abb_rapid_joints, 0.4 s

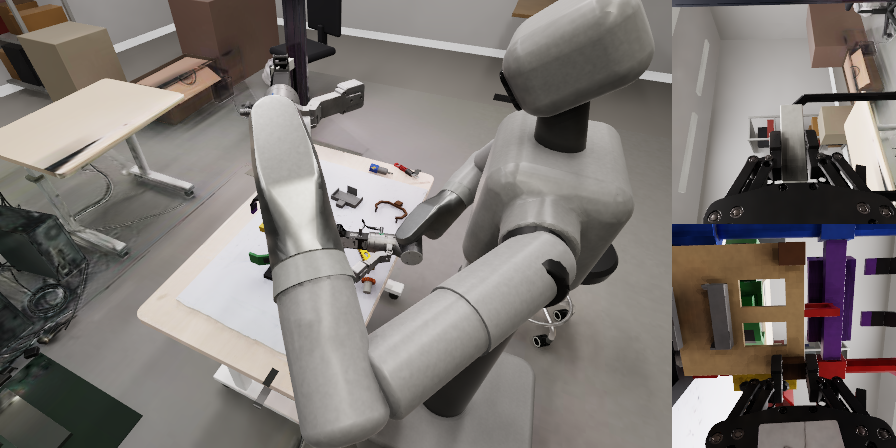R joints 23 29 -82 -93 -36 49 -32, 448 -8 116, 95 30 0, 0 0 100, 18. L joints -88 59 67 -108 -10 -10 -23, 484 38 584, 51 -86 -1, -1 1 -100, 18. Camera 95 614 844, 32 -65 -69, -90 -44 0
T_ROB_R: MoveAbsJ [22.9,29.2,-81.7,-93.2,-36.1,49.1,-32.1], vmax, fine, tool0;
T_ROB_R: g_MoveTo 17.5;
T_ROB_L: MoveAbsJ [-88.1,58.8,66.9,-107.8,-10.0,-10.3,-22.6], vmax, fine, tool0;
T_ROB_L: g_MoveTo 17.9;

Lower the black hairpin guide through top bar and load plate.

T_ROB_R: MoveAbsJ [24.3,29.4,-82.0,-93.2,-36.2,48.8,-30.6], vmax, fine, tool0;
T_ROB_R: g_MoveTo 0.0;
T_ROB_L: g_MoveTo 0.0;
